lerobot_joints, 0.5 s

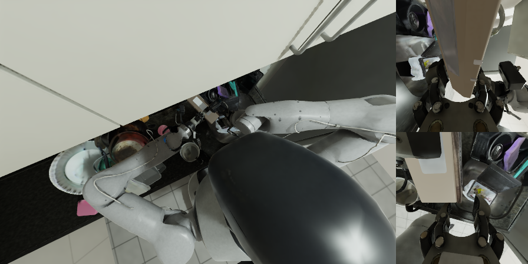R joints 82 -54 -54 -134 61 36 30, 356 -147 241, 46 11 -88, 35 -94 6, 51. L joints 156 56 -143 -111 -81 -26 9, 427 -84 254, 37 -92 -9, -13 -15 98, 63. Camera 182 74 886, 24 -10 -97, -42 -91 -1
{"right_j1.pos": 82.0, "right_j2.pos": -54.3, "right_j3.pos": -54.4, "right_j4.pos": -133.9, "right_j5.pos": 60.9, "right_j6.pos": 35.8, "right_j7.pos": 30.4, "right_grip.pos": 42, "left_j1.pos": 155.8, "left_j2.pos": 55.7, "left_j3.pos": -142.8, "left_j4.pos": -111.4, "left_j5.pos": -80.6, "left_j6.pos": -26.4, "left_j7.pos": 9.5, "left_grip.pos": 53}

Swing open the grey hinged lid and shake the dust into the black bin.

{"right_j1.pos": 81.6, "right_j2.pos": -54.7, "right_j3.pos": -55.4, "right_j4.pos": -131.7, "right_j5.pos": 59.2, "right_j6.pos": 34.2, "right_j7.pos": 31.7, "right_grip.pos": 42, "left_j1.pos": 155.8, "left_j2.pos": 55.7, "left_j3.pos": -142.7, "left_j4.pos": -111.4, "left_j5.pos": -80.6, "left_j6.pos": -26.5, "left_j7.pos": 9.5, "left_grip.pos": 19}
